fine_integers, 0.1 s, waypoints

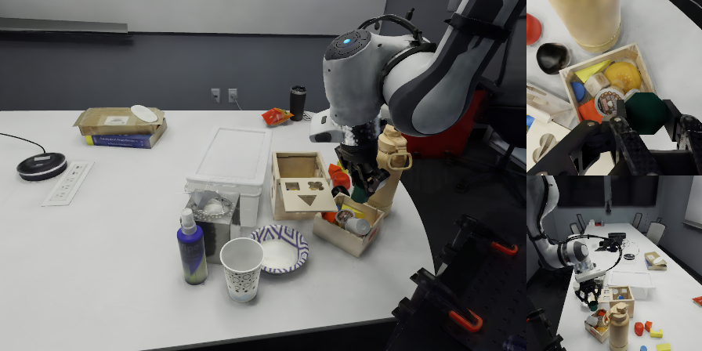R 409 -57 178, -7 -38 -92, -97 25 -3, 39. Camera 166 518 592, 58 -59 -56, -70 -71 3
40947,-5723,17830,17125,-22365,3825,3881

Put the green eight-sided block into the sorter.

49469,-3443,20103,18895,-20712,3890,28
